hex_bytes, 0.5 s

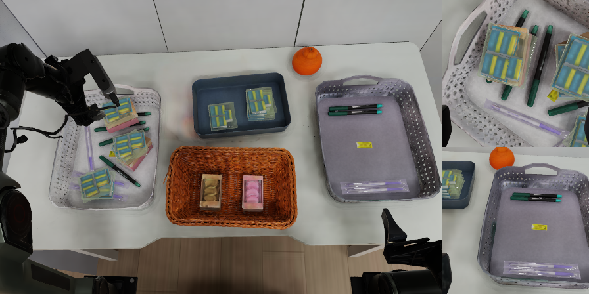R 300 583 123, -4 48 87, 100 -3 6, 100. L -328 634 400, 13 94 30, 53 19 -83, 89. Camera 864, -5 92 40, 100 6 0

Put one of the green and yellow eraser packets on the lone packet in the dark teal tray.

8008008008008008000007C2702A6B71E7EA9361F0
